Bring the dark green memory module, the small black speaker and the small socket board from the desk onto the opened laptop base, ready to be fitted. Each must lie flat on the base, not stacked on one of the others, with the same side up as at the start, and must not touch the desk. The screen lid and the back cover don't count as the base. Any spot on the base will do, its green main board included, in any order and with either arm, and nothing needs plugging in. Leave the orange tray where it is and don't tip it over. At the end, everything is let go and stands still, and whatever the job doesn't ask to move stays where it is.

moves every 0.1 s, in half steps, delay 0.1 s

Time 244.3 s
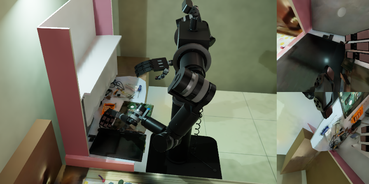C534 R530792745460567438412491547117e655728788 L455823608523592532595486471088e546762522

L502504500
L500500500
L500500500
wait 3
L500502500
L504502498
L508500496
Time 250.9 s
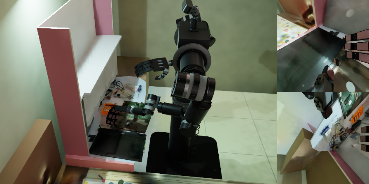C534 R530792745460567438412491547117e655728788 L471819616513592538599485500088e581752560

hold
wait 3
L498500498
L498500498500504502500
L498500496
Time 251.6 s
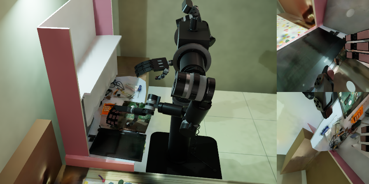C534 R530792745460567438412491547117e655728788 L471819616513592538599486499088e582752559

L496502494498504500500
L498502496
L498500496500504500500
L498500496
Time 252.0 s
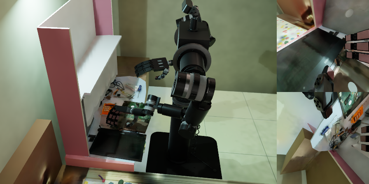C534 R530792745460567438412491547117e655728788 L471820615514592537599486497088e581754557

L496500494500504500500
L498500496502506500500
L496500496
L496502494500504500500
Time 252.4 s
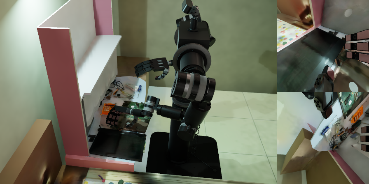C534 R530792745460567438412491547117e655728788 L470820614515592537599486494088e579756554

L498502496500506500500
hold
L498500496500504502500
L498500496
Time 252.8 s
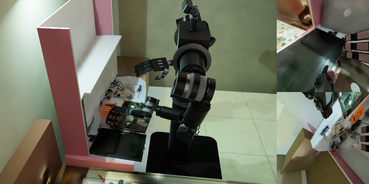C534 R530792745460567438412491547117e655728788 L470820613516592537599486492088e578757551

L498502494500504500500
L498500496
L498500496498504500500
L498502496500506500500e486512472
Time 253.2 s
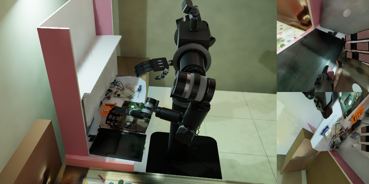C534 R530792745460567438412491547117e655728788 L469820612517592536598486489088e576758549

L498500496e484512468
L498500494498504500500
L498502496498506500500
L498502494
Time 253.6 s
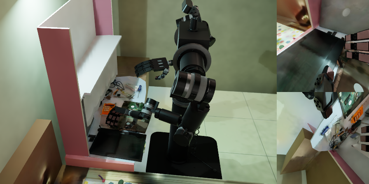C534 R530792745460567438412491547117e655728788 L469820612518592535598486487088e574759545

L498500494500504500500
L498500496500506500500
hold
L500504498
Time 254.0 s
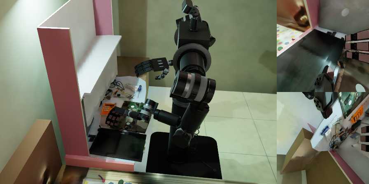C534 R530792745460567438412491547117e655728788 L468820611519592535598486484088e572760542

L500506500
L500504500
L502504500
L502504500
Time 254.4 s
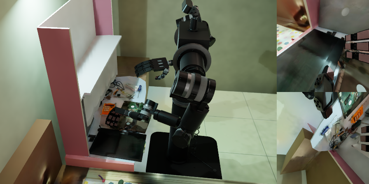C534 R530792745460567438412491547117e655728788 L468821611519592535598486484088e572761541

L502504500e494504484
L502504498e494504484
L500506498
L500504500
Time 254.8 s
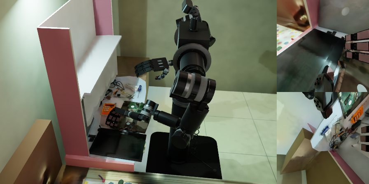C534 R530792745460567438412491547117e655728788 L468822611519592535598486484088e571761540

L500504500
L502506500
L502504498
L500500500
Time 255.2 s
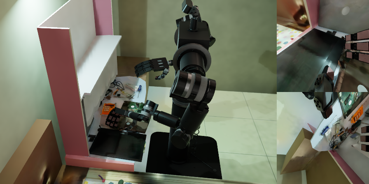C534 R530792745460567438412491547117e655728788 L468822611519592535598486484088e571761540

hold
L502500498
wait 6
L500502500
L500502502
L500502504
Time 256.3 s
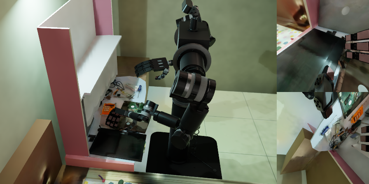C534 R530792745460567438412491547117e655728788 L468822611519592535598486483088e571761540

L500500504
L502500506
L502500506
hold
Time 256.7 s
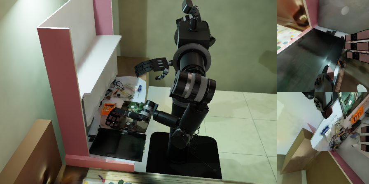C534 R530792745460567438412491547117e655728788 L468823611519592535598486483088e571761540

L500500502
L500500504
L502500506500502500500
L502500506
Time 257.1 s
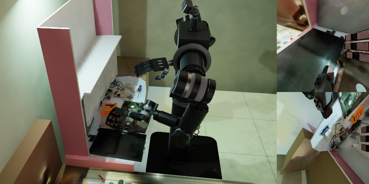C534 R530792745460567438412491547117e655728788 L469823612519592535598486483088e571761541

L500500504
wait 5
L500500502
L502500504
L502500506500502500500
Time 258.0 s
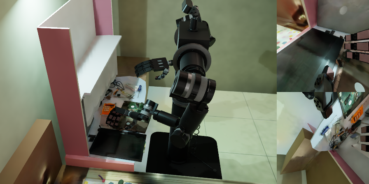C534 R530792745460567438412491547117e655728788 L469823613520592534597486482088e570761541

L502500506
L500500504
L500500504
L502500504
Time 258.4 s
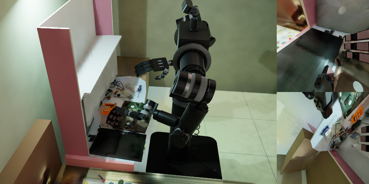C534 R530792745460567438412491547117e655728788 L469823614520592534597486482088e570761541

L502500504
L502500504500502500500
L502500504e494502492
hold
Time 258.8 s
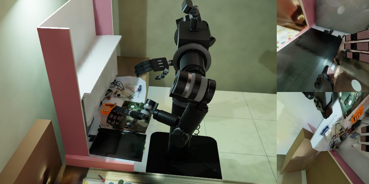C534 R530792745460567438412491547117e655728788 L470823616520592534597486481088e570761542

L500500502
L502500504
L502500504
L502500504500502500500
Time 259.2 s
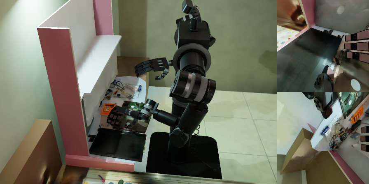C534 R530792745460567438412491547117e655728788 L470823616520592534597486481088e570761541

L502500504
L500500504
L502500504
L502500504
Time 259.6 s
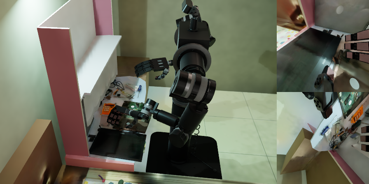C534 R530792745460567438412491547117e655728788 L470823617520592534597486480088e569761541

L502500504500502500500
L502500504e494502492
L502500502
L502500502
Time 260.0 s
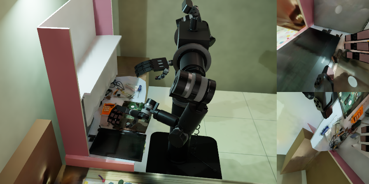C534 R530792745460567438412491547117e655728788 L471823618521592534597486479088e569761541

L502500504
L504500504
L504500502
L504500502500502500500
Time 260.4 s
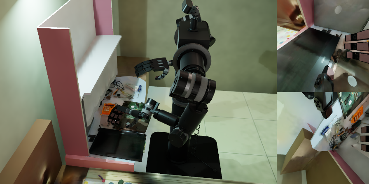C534 R530792745460567438412491547117e655728788 L471823618521592534597486479088e569761541

L504500504
L504500502
L504500502
hold
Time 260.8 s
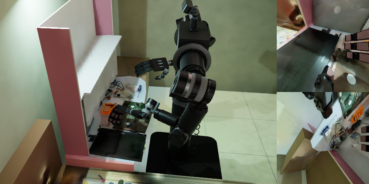C534 R530792745460567438412491547117e655728788 L472823619521592533597486478088e570761541

L502500502
L504500502e496502490
L504500502500502500500e496504490
L502500500
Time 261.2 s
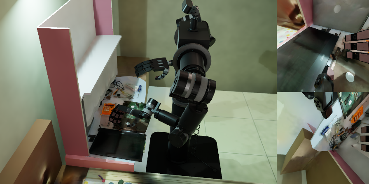C534 R530792745460567438412491547117e655728788 L473823620521592534596486478088e570761541

L504500500
L504500502
L504500502
L504500502
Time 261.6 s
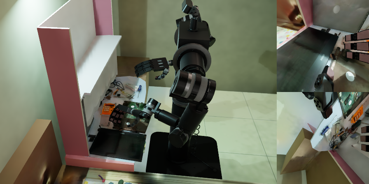C534 R530792745460567438412491547117e655728788 L473823620521592533596486477088e570761541

L504500502
L504500502500502500500
hold
L502500500
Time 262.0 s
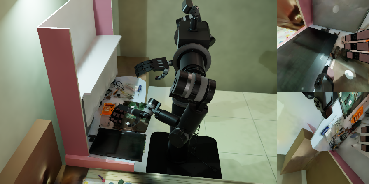C534 R530792745460567438412491547117e655728788 L474823620522592533596486477088e571761541

L504500500
L506500500
L506500502
L504500502
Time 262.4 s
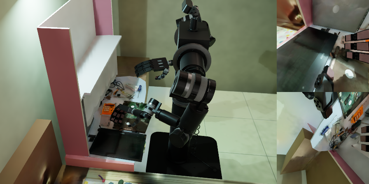C534 R530792745460567438412491547117e655728788 L475823620521592533596486477088e571761540

L504500502e496502492
L504500502500502500500e496502490
L502500500
L504500500
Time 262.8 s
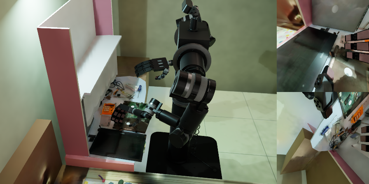C534 R530792745460567438412491547117e655728788 L476823621522592533596486476088e571761540

L504500502
hold
hold
hold
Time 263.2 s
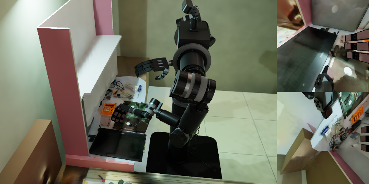C534 R530792745460567438412491547117e655728788 L477823621522592533596486476088e572761540

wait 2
L500488500
L500476500
L504452494
L506430488
L516442470500500500507
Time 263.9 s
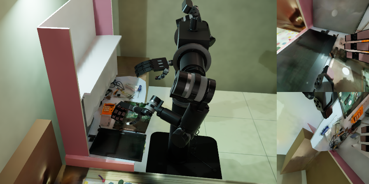C534 R530792745460567438412491547117e655728788 L477815620522592533596486476088e574761540

L526458452500500500507
L522478458500500500509
L514490472500500500508
L512492476
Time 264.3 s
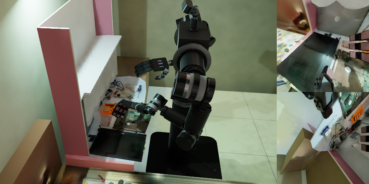C534 R530792745460567438412491547117e655728788 L482806612522592533596486475102e580761536

L512490478
L512490478e522496494
L512492478e522496494
L512492480502500500509
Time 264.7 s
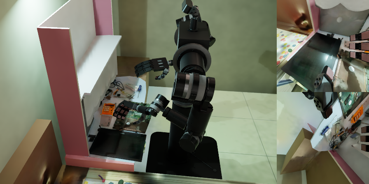C534 R530792745460567438412491547117e655728788 L484804607522592533596486475102e583761533

L510490478500500500509
L512492476
L512492478
L510492482
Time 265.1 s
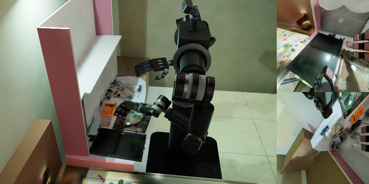C534 R530792745460567438412491547117e655728788 L487802603522592533596486475110e586761530

L508492484
L508494484
L508496486500500500508e516496498
L506496488500500500508e514496500
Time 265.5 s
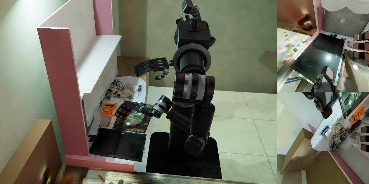C534 R530792745460567438412491547117e655728788 L489801599522592533596486475113e588760527

L506494490
L506496490
L506496490
L506496492
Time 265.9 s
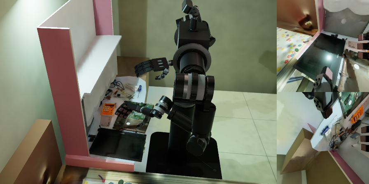C534 R530792745460567438412491547117e655728788 L490800597522592533596486475118e590760526

L504498492
L504498492
L502498494
L502498496
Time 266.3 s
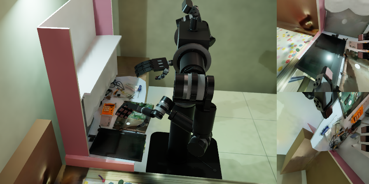C534 R530792745460567438412491547117e655728788 L491799595522592533596486475118e591760524

L504496496
L502498494
L502498494
L502498496
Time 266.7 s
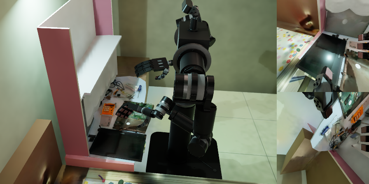C534 R530792745460567438412491547117e655728788 L492799594522592533596486475118e591760524

L502498498
L502498496
L502500496
L502500496
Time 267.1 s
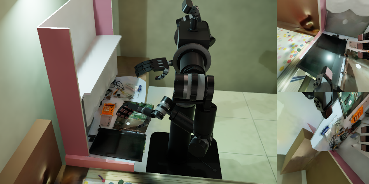C534 R530792745460567438412491547117e655728788 L492798593522592533596485475118e592760523

L502498496
L502498496
L502498496
L502498496e508498504
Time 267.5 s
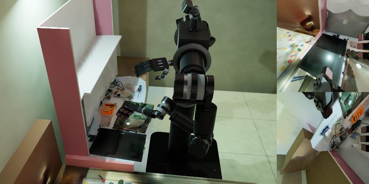C534 R530792745460567438412491547117e655728788 L493798592522592533596486475118e592759522

Le508498506
hold
hold
hold
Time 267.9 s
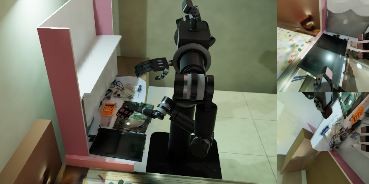C534 R530792745460567438412491547117e655728788 L493798592522592533596485476118e593759523

hold
hold
hold
hold
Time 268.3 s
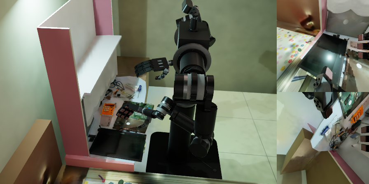C534 R530792745460567438412491547117e655728788 L493798592522592533596485475118e593759523

hold
hold
hold
hold
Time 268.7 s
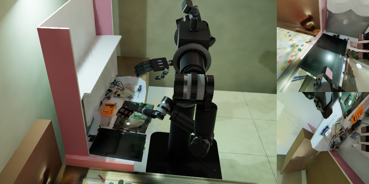C534 R530792745460567438412491547117e655728788 L493798592522592533596485475118e593759523

hold
hold
hold
hold
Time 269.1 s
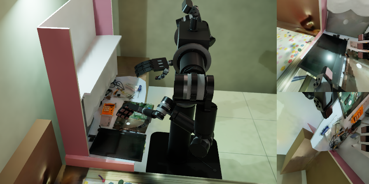C534 R530792745460567438412491547117e655728788 L493798592522592533596485475118e593759523

done
